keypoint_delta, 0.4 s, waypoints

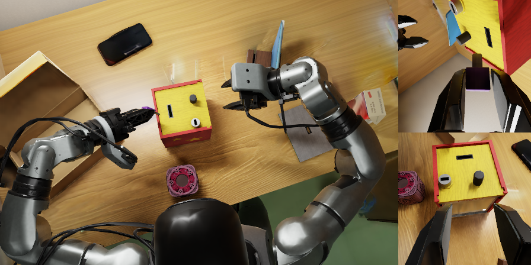R 57 747 220, -78 62 -5, -6 0 100, 36. L -106 761 189, 75 49 45, -60 79 14, 21. Camera 942, 0 98 19, 100 0 0

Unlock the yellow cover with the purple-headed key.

R500500500500500504500500496 L517486506517488485493526481
